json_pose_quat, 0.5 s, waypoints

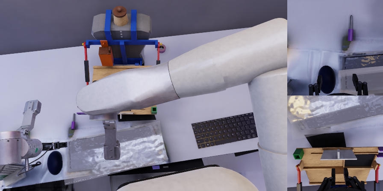R 364 62 199, 26 -7 -96, 22 98 -1, 19. L 307 333 88, 16 -5 -99, -6 -100 4, 69. Camera 124 29 848, 38 -9 -92, -22 -98 0
{"right": {"position": [0.364, 0.062, 0.199], "rotation": [0.135, 0.108, 0.985, -0.022], "gripper": 0.019}, "left": {"position": [0.307, 0.333, 0.088], "rotation": [0.023, 0.996, -0.029, 0.082], "gripper": 0.069}}

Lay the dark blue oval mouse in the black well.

{"right": {"position": [0.363, 0.062, 0.199], "gripper": 0.020}, "left": {"position": [0.263, 0.364, 0.054], "rotation": [-0.003, 1.000, -0.008, -0.001], "gripper": 0.070}}
